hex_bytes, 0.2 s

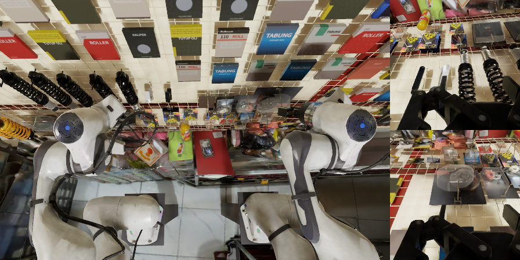R 353 772 321, -1 88 48, -100 0 0, 88. L -293 794 305, 0 90 43, -100 -3 7, 88. Camera 1640, -1 95 30, 100 1 0

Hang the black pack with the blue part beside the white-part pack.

80080080080080080000086253584A84D935AB2009
